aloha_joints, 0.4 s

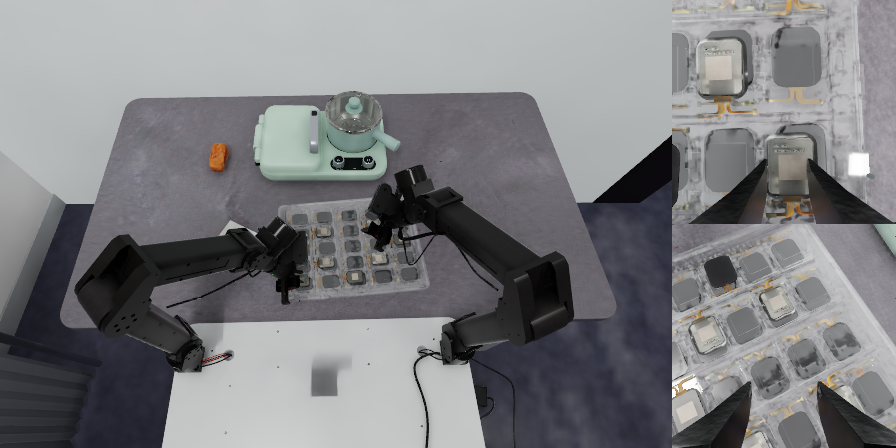R joints 22 81 54 -33 -25 -39, 285 -114 125, 24 56 -79, 92 -40 0, 40. L joints -45 87 42 -23 13 39, 185 59 33, 5 -41 -91, -100 -6 -2, 25. Camera -145 -11 916, 48 -3 -88, -3 -100 2
[-0.779, 1.520, 0.727, -0.406, 0.234, 0.686, 0.28, 0.385, 1.413, 0.942, -0.581, -0.444, -0.674, 0.46]

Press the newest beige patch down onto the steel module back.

[-0.794, 1.523, 0.682, -0.317, 0.160, 0.705, 0.27, 0.385, 1.413, 0.942, -0.581, -0.444, -0.674, 0.46]
